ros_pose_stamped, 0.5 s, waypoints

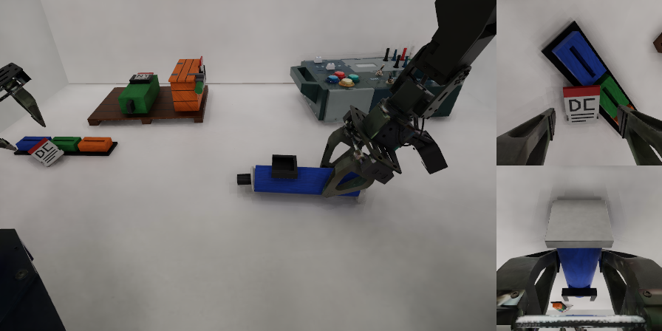R 250 -94 25, 4 49 -87, -100 9 0, 43. L 351 438 59, 32 -19 -93, 72 -59 36, 55. Camera -111 29 324, 80 1 -60, 0 -100 -1
right_pose: {position: {x: 0.2498, y: -0.0940, z: 0.0246}, orientation: {x: -0.652, y: 0.714, z: 0.173, w: 0.188}}
right_gripper: {position: 0.0435}
left_pose: {position: {x: 0.3508, y: 0.4382, z: 0.0586}, orientation: {x: 0.885, y: 0.426, z: 0.104, w: 0.155}}
left_gripper: {position: 0.0550}

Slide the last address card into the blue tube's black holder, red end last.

right_pose: {position: {x: 0.2497, y: -0.0939, z: 0.0246}, orientation: {x: -0.652, y: 0.714, z: 0.173, w: 0.188}}
right_gripper: {position: 0.0321}
left_pose: {position: {x: 0.3487, y: 0.4374, z: 0.0501}, orientation: {x: 0.883, y: 0.436, z: 0.100, w: 0.140}}
left_gripper: {position: 0.0557}
